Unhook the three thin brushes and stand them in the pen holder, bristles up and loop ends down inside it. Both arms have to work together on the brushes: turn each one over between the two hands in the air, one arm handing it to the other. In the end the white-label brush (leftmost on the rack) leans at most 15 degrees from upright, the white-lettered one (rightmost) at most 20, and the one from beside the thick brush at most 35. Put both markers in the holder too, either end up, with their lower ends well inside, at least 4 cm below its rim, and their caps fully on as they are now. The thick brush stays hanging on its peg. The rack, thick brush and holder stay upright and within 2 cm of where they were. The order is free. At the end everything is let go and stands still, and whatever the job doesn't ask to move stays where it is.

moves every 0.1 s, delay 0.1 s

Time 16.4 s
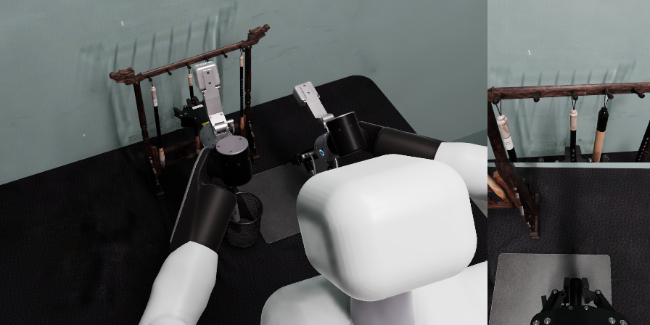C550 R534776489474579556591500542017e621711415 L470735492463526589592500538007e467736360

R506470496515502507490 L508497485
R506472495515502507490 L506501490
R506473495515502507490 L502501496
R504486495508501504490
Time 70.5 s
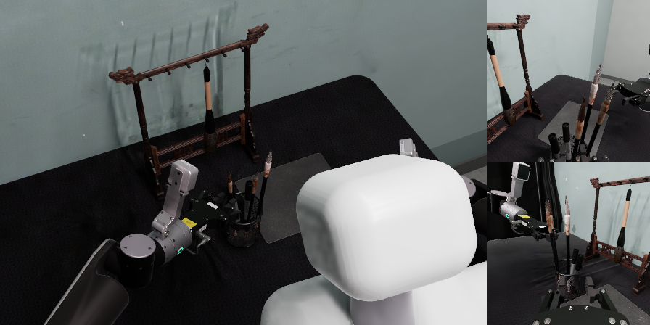C550 R540753448400496509509500600030e645727378 L489750436556533576581498441021e421713314

R500500500500500500521 L479497480500500500529
R500500500500500500513 L483498485500499501519
L486498488500499501505
L487498491
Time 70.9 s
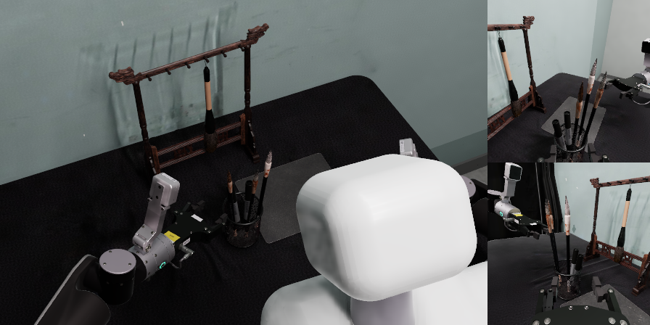C550 R540753448400496509509500600049e645727378 L483749429556533576581498441049e419706306

L487499493
L490498494
L491498495
L492498496
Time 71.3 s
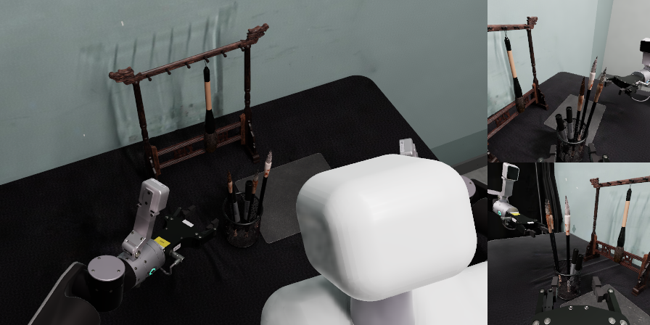C550 R540753448400496509509500600049e645727378 L479749427556534576581498441050e418703303

L492499496
L492499496
L493499496
L495499498
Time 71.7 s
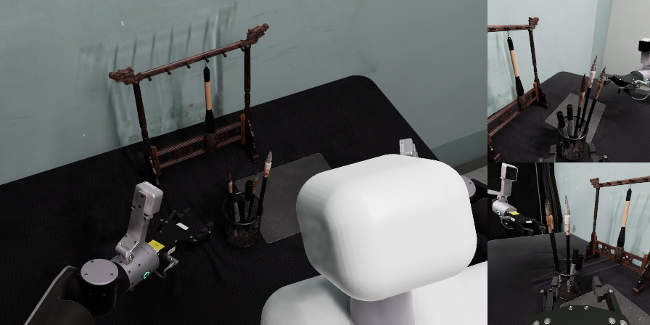C550 R540753448400496509509500600049e645727378 L477749425556534576581498441050e418701302

L498499500
L499498500
L499498500
L499498501
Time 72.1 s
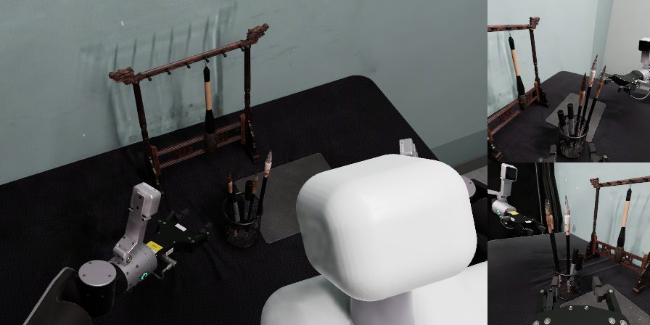C550 R540753448400496509509500600049e645727378 L476749425556534576581498441050e418701301

L498499501
hold
hold
hold
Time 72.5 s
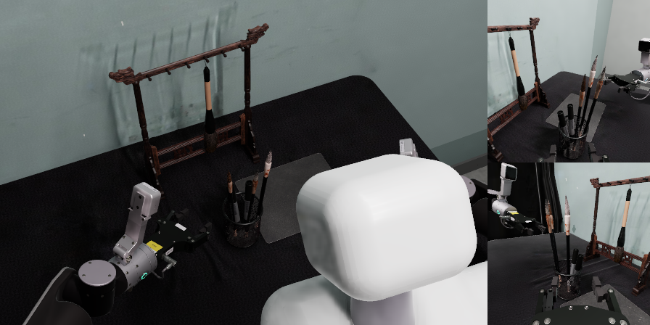C550 R540753448400496509509500600049e645727378 L476749425556534576581498441050e418701301

hold
hold
hold
hold
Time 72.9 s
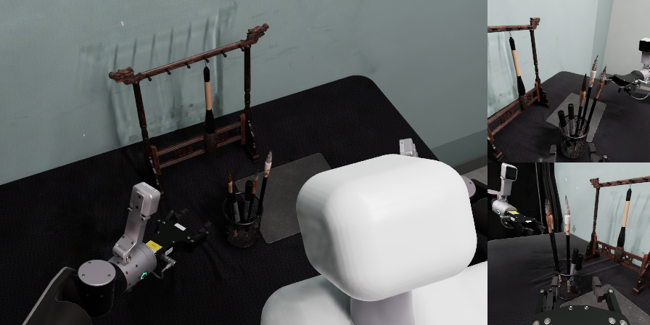C550 R540753448400496509509500600049e645727378 L476749425556534576581498441050e418701301

hold
hold
hold
hold
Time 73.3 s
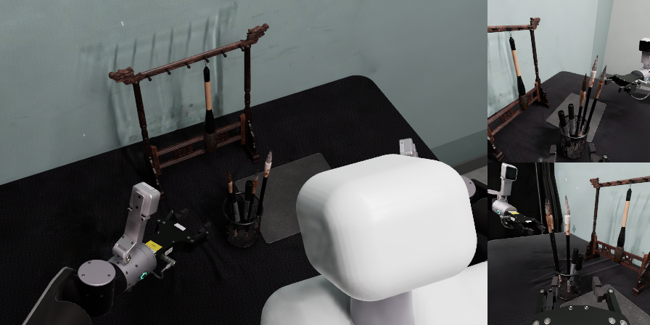C550 R540753448400496509509500600049e645727378 L476749425556534576581498441050e418701301

done
